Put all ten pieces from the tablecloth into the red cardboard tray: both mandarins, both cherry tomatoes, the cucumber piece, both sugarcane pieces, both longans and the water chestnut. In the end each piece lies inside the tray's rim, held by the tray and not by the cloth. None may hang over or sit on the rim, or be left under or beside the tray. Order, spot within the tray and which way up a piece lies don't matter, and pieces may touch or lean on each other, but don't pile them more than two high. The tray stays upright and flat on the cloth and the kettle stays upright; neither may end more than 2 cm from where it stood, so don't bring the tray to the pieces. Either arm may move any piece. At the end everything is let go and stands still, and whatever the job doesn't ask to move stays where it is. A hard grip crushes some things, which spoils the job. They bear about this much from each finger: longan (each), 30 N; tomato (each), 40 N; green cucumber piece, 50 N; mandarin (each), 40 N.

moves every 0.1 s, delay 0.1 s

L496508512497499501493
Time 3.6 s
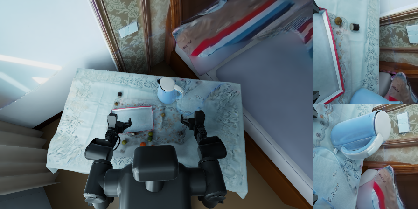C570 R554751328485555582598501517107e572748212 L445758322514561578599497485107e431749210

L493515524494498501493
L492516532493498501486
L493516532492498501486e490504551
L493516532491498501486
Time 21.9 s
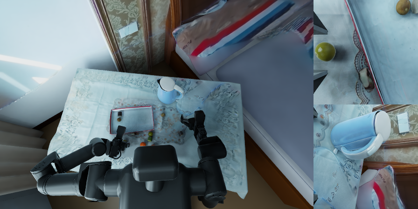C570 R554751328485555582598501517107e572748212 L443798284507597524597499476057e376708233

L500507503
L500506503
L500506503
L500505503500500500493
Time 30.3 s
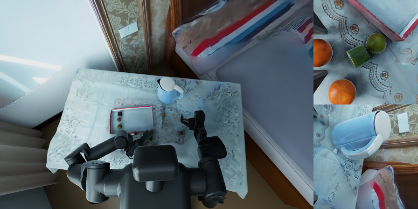C570 R554751328485555582598501517107e572748212 L477802282517597517573499431054e397735247

L501500499500500500486
L501500499500500500486
L500500500500500500486
L500500500500500500486
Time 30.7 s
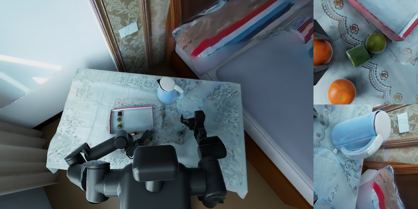C570 R554751328485555582598501517107e572748212 L477802282517597517573499431038e398735247

L500500500500500500486
L500500500500500500493
L489484515501493499493
L478468530501487498493
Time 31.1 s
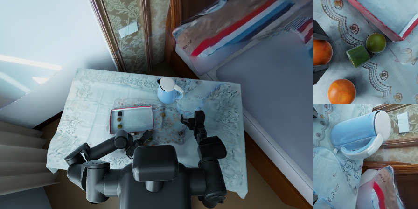C570 R554751328485555582598501517107e572748212 L476801282518597517574499432037e397734247

L476468535504482499490
L481476529505480499490
L485484520503481498490
L484486520503481498490
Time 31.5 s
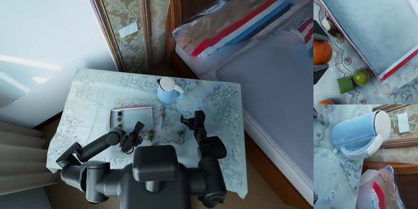C570 R554751328485555582598501517107e572748212 L468791293514596525588499453037e391729246

L484490521503480499490
L484494521503480499490
L484500521503481499490
L482505521503481500490
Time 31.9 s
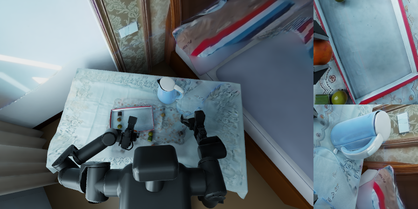C570 R554751328485555582598501517107e572748212 L461787302507594533599499483037e389728242

L482512522503480500490
L484515520503481500490
L489511512501488500490
L493512508501493500490
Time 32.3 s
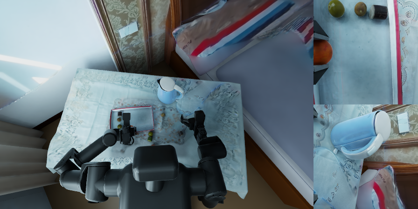C570 R554751328485555582598501517107e572748212 L455791309499593538600499505037e390730239

L493513509501494500490
L494514507500494500490
L495510506501495500490
L497508503
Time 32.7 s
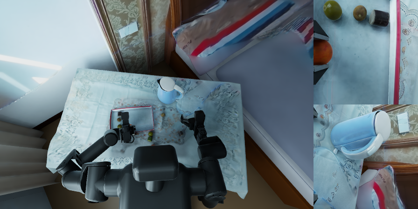C570 R554751328485555582598501517107e572748212 L452796313495592539599499514037e392732238

L498508502
L498507502
L498507502
L499507502
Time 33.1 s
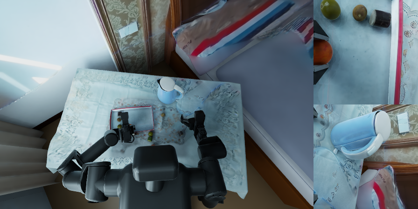C570 R554751328485555582598501517107e572748212 L451799313495592539599499515037e393733238

L499505501
L500503501500500500516e498498504
L500503501500500500516e498498504
L499502502500500500512
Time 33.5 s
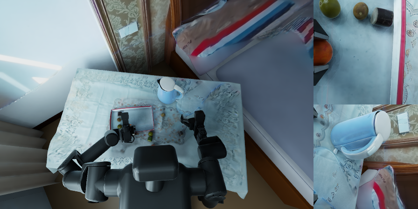C570 R554751328485555582598501517107e572748212 L451801313495592539599499515044e393733238

L498501501
L499500502
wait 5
L503478489
L506457477
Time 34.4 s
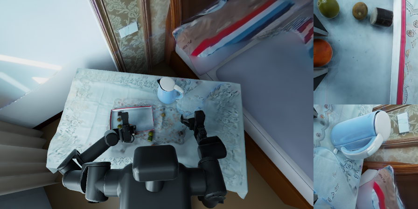C570 R554751328485555582598501517107e572748212 L451800313494592538599500515051e392732238

L511464475501501499513
L513483477500501500513
L509495484499500500509
L509501486
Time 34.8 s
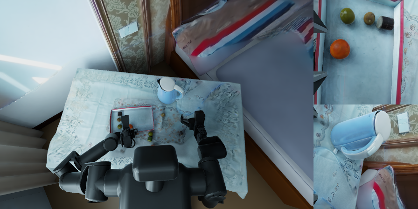C570 R554751328485555582598501517107e572748212 L455789304494592539599500515063e390730235

L507505485
L508506483
L507505486
L506504488
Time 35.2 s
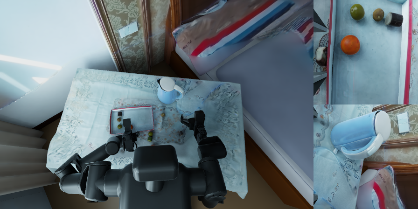C570 R554751328485555582598501517107e572748212 L458791300494592539599499515064e391731232

L505503490
L504503492
L503502493
L503502492
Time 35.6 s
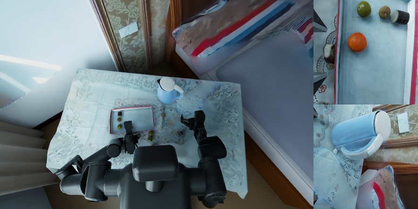C570 R554751328485555582598501517107e572748212 L459792297494592539599500515064e392732231

L504502492
L504502494
L502501497
hold
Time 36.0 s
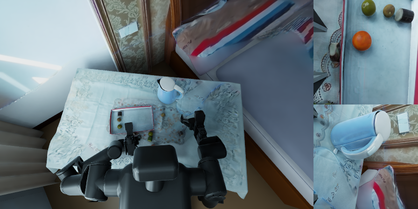C570 R554751328485555582598501517107e572748212 L460793295495592538599499515064e393733229

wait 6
L500507504
L499513507
L498515507
L499512506
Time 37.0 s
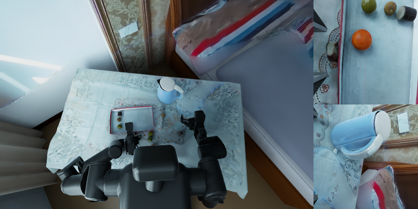C570 R554751328485555582598501517107e572748212 L460796296495592538599499516064e393733230

L499510505
L499508505
L499507504
L500506504
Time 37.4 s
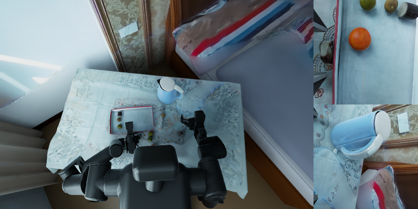C570 R554751328485555582598501517107e572748212 L460800298495592538599499516064e394734230

L500506504
L500504503
L499503502500500500493
L500504502500501500493
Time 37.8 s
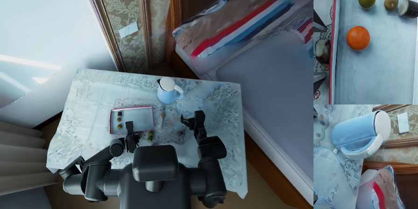C570 R554751328485555582598501517107e572748212 L460801299495592538599499516063e395735231

L499503502500500501486
L499501501500500501486
L500500501500500500486
L500500501500500500486
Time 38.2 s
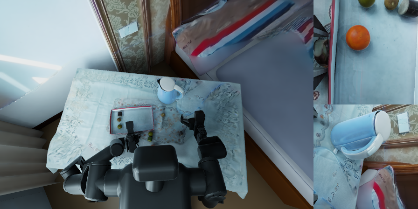C570 R554751328485555582598501517107e572748212 L460802299495592538599499516047e395735231

L500500501500500500486
L500500501500500500486
L500501500500500500493
L500501500500500500493
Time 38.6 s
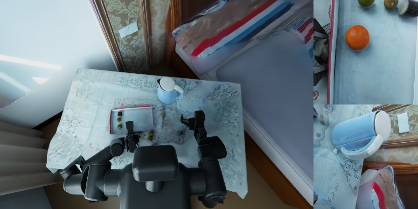C570 R554751328485555582598501517107e572748212 L460802299495592538599499516041e395735231

L500500500500500500493
L500483496
L500466492
L497466502
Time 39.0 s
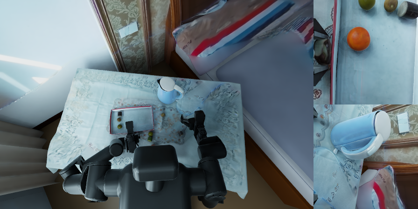C570 R554751328485555582598501517107e572748212 L460798298494592538599500516041e394734231

L494475513
L490483526
L489488534
L486495537
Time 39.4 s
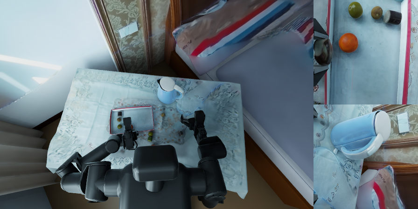C570 R554751328485555582598501517107e572748212 L458789303495593537599499515041e392732235

L486499537
L487505536
L488509533
L492506520
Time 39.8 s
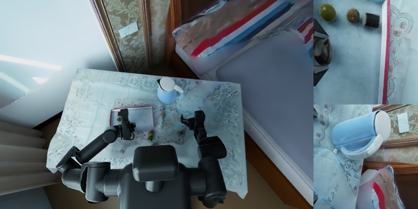C570 R554751328485555582598501517107e572748212 L452790317495592538599499515041e392731242

L494508515
L496512514
L494513513
L496510510
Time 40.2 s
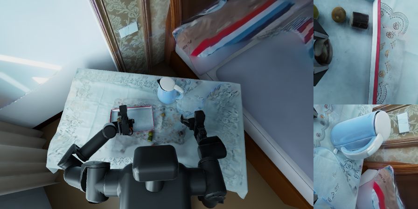C570 R554751328485555582598501517107e572748212 L449795323495592538599499516041e394732245

L497509508
L498508506
L498507504
L499506503
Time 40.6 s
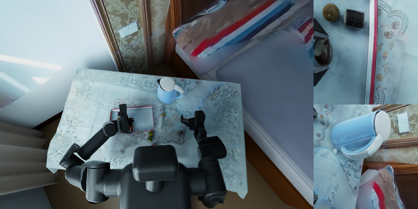C570 R554751328485555582598501517107e572748212 L448798326495592538599499516041e395733247

L499505503
L499505503
L499504502500501500514
L500504500500501500513
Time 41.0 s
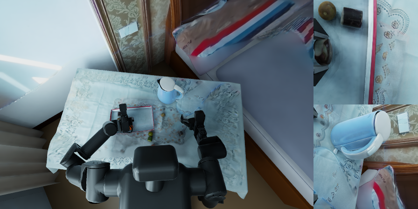C570 R554751328485555582598501517107e572748212 L448800327495592538599499516042e395733247

L499502500500500500510
hold
hold
hold
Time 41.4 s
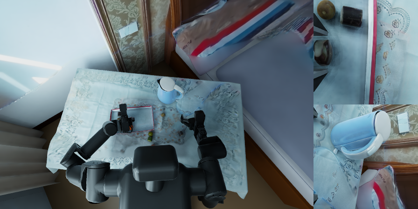C570 R554751328485555582598501517107e572748212 L447801327495592538599499515053e395733247

hold
L503485491500501500500
L506470483500503500500
L513473478501507500513
L517483474501509500513
L521494469500511500509
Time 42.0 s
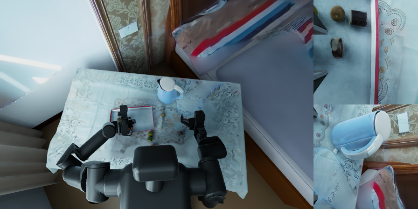C570 R554751328485555582598501517107e572748212 L451792321497592539600499509060e392731245

L523499469500512500500
L524501470500512500500
L524501470500513500500
L524501469499514500500
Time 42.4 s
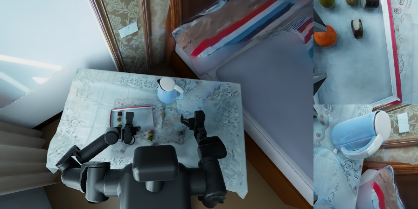C570 R554751328485555582598501517107e572748212 L460791310503592539600499493066e392731242

L524501470499514500500
L525501471500514500500
L525501470500514500500
L525501469499514499500
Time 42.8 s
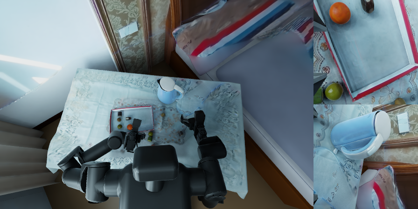C570 R554751328485555582598501517107e572748212 L470792299510592538596500474066e393732242

L525501470499513499500
L525500471500513500500
L525500471500513500500
L515499483500508499500
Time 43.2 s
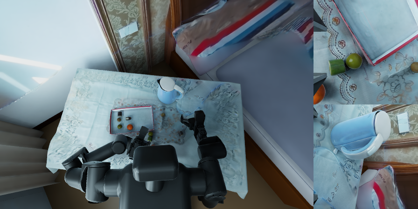C570 R554751328485555582598501517107e572748212 L480793288517592534590499456066e396735241

L513499485500506499500
L513499484501506500500
L515499482500507500500
L509500489500504500500
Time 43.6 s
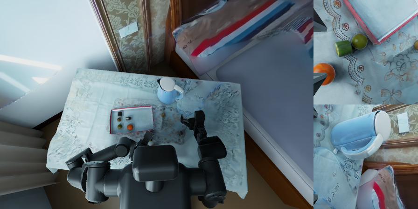C570 R554751328485555582598501517107e572748212 L486793281521592533585499448066e399737241

L508500491500503500500e506506495
L508499491
L508499491500502500500
L506499493501503500500
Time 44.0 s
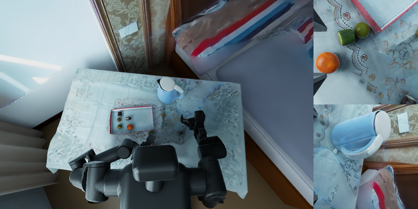C570 R554751328485555582598501517107e572748212 L490793278522592532583499445066e401739240

L505500493
L505500493
L505499493499502499500
L505499493
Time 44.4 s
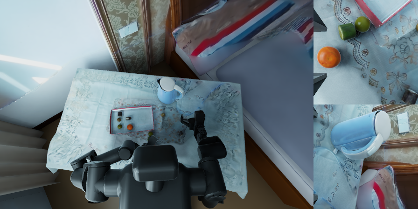C570 R554751328485555582598501517107e572748212 L491793276523592531582500443066e403740239

L504499495
L503499497
hold
hold
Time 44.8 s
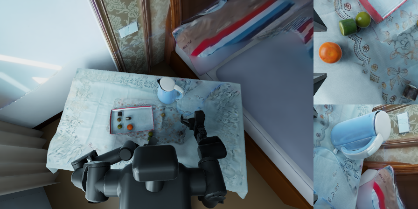C570 R554751328485555582598501517107e572748212 L493793274524592531581499442066e403741239

hold
L502507502
L504514504
L503516504
L503512504500500501500
L502509504
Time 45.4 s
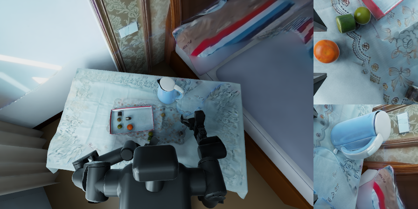C570 R554751328485555582598501517107e572748212 L494797275524592531581499441066e405742239

L502507504
L501507504
L501507504
L501506503
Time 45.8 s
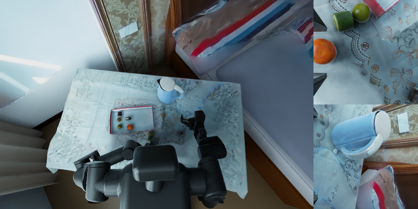C570 R554751328485555582598501517107e572748212 L495800276523592531581499441066e406742240

L501505503500500500493
L501504503500500500493
L501502503501500500486
L501501502501500500486
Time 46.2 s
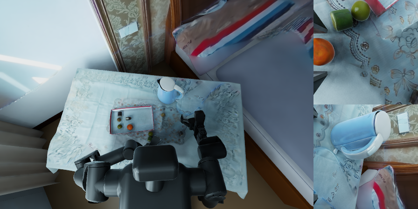C570 R554751328485555582598501517107e572748212 L495802277523592531581499441059e406743240

L500500501500500500486
L500500501500500500486
L500500502500500500486
L500500502500499500486
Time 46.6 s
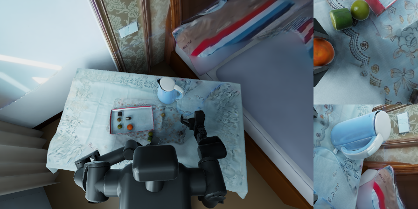C570 R554751328485555582598501517107e572748212 L495802277523592531581500441041e406743240

L499500501500499500486
L499500500500500500486
L500500500500500500493
L500500500500500500493
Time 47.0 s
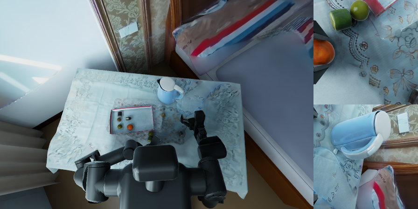C570 R554751328485555582598501517107e572748212 L495802277523592531581499441036e406743240

L491482513500499500493
L483463527
L482464536502498499490
L483474534502497500490
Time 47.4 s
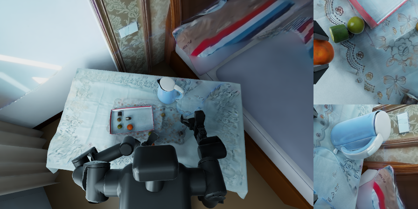C570 R554751328485555582598501517107e572748212 L491794282523593530581498442036e404740244

L482485531501497500490
L482489533502497500490
L479494533501497501490
L480496533501497500490
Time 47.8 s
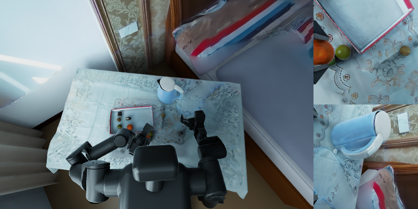C570 R554751328485555582598501517107e572748212 L483788294522592531584499445036e399736249

L479499534501497500490
L479502533501497501490
L480506532501497501490
L481508531500497501490
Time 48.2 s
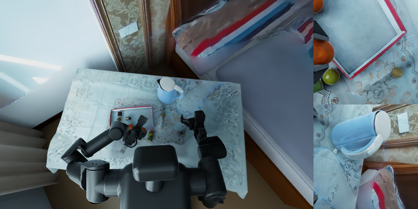C570 R554751328485555582598501517107e572748212 L475788306521592533586499448036e396732252

L482512528
L485514524501498500490e502501500
L488512516e502503498
L493512509
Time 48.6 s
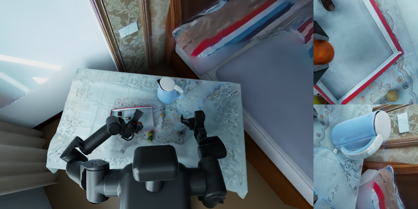C570 R554751328485555582598501517107e572748212 L468793317520592534587499451036e395731254

L495512507
L497510505
L498508504
L499506504
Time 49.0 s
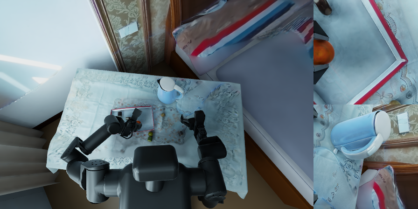C570 R554751328485555582598501517107e572748212 L466798319520592534587499451036e396731254

L499506504500499500490
L499505504
L499505503
L500504502500500500517
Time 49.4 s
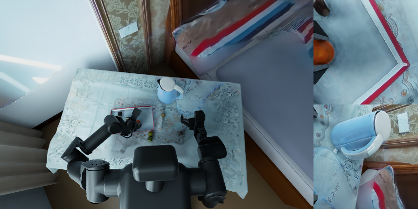C570 R554751328485555582598501517107e572748212 L465800321519592534588499452036e396731254

L500504501500500500517
L501502500500500500513
hold
hold
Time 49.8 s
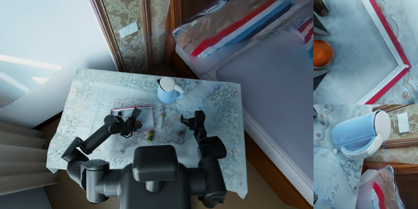C570 R554751328485555582598501517107e572748212 L465801321519592534588499452052e396731254

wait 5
L502487498
L504473495
L510471488501498500500
L513477481501496500500
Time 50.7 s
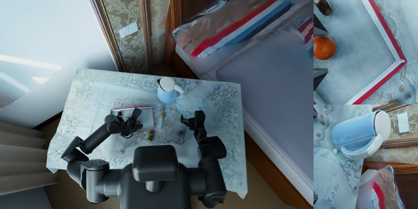C570 R554751328485555582598501517107e572748212 L466795319518592533588500453052e396732254

L519486472500496499506
L520491470500495499506
L522496468500495499500
L522498466499495499500
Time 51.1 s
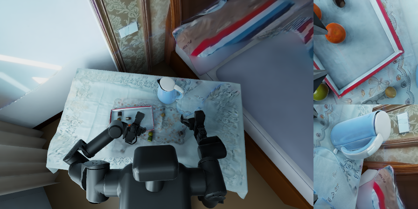C570 R554751328485555582598501517107e572748212 L473789310515592536592501460057e399735250

L522500466499495499500
L520501469499496499500
L514501478
L511503483500499499500
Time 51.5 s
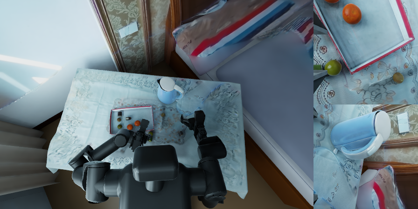C570 R554751328485555582598501517107e572748212 L481789298513592536594500466057e403740243

L509505485500498499500
L510505484499498499500
L507503488
L506503490
